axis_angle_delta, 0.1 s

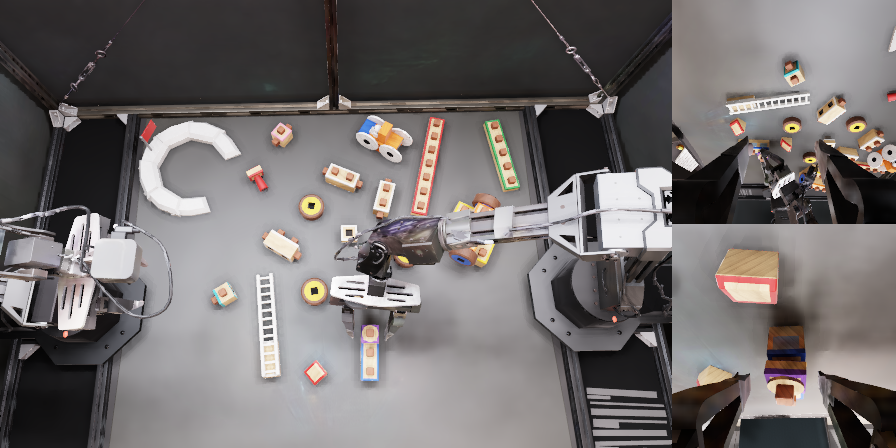R -64 -55 50, -50 7 -87, -12 -99 -1, 55. L -1 289 236, -1 -44 -90, 100 0 -1, 51. Camera -146 0 925, 31 0 -95, -3 -100 -1

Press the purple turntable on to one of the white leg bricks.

right position: -0.3 -0.2 -0.4; rotation: -0.31 0.04 0.95 0.7; gripper: 5.6
left position: 0.0 0.0 0.0; rotation: -0.03 0.24 -0.97 0.1; gripper: 5.1
